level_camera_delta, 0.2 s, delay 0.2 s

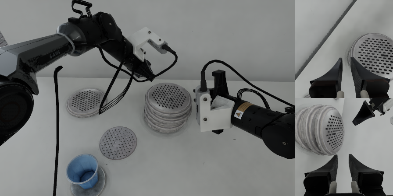R 154 334 342, -42 40 81, -18 -92 36, 25. L 7 341 450, 50 79 37, 57 2 -82, 16. Camera 496, 2 71 70, 100 -3 0

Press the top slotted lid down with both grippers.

R526462525514509507501 L459461524512489495501
